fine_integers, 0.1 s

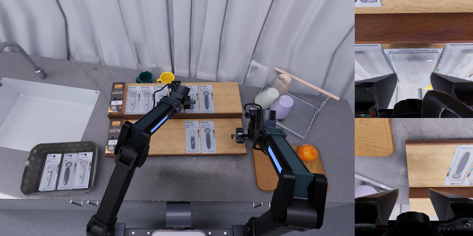R 373 -283 176, 43 0 -90, -1 100 0, 58. L 577 18 113, 62 0 -79, -1 100 0, 51. Camera -5 -6 1035, 47 2 -88, 1 -100 -1
37311,-28279,17577,-132,27021,2,5759,57709,1785,11316,-113,24739,6,5117

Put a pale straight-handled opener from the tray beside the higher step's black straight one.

37309,-28280,17581,-134,27021,-6,5686,57892,1890,10359,-246,24616,146,1106
